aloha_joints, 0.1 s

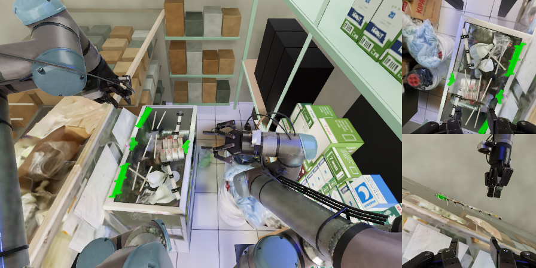R joints -71 -75 -144 26 150 142, 298 -59 399, 19 97 -12, 88 -12 45, 45. L joints -68 -65 -91 -101 76 9, 389 208 484, 29 -14 -94, -19 96 -20, 36. Camera -110 -31 894, 66 -2 -75, -2 -100 1
[-1.178, -1.142, -1.593, -1.759, 1.327, 0.160, 0.42, -1.240, -1.310, -2.520, 0.459, 2.611, 2.482, 0.52]

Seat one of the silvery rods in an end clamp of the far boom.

[-1.091, -0.879, -1.710, -1.859, 1.282, 0.179, 0.41, -1.240, -1.310, -2.520, 0.459, 2.611, 2.482, 0.52]
